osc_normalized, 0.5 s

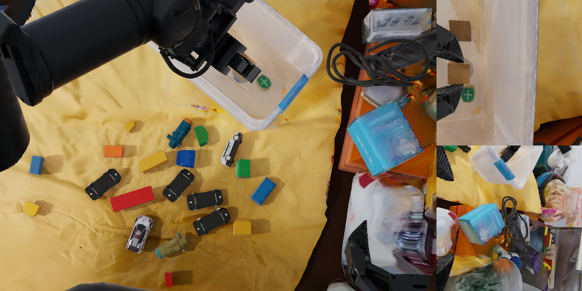R 261 -230 226, 79 12 -60, 16 -99 1, 95. L 489 32 54, 17 -32 -93, -51 -84 19, 32. Camera 165 6 993, 18 4 -98, 21 -98 0

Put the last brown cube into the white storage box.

[0.000, 0.000, 0.000, 0.000, 0.000, 0.000, -1.00, 0.004, 0.001, -0.035, 0.008, -0.002, -0.006, 0.01]
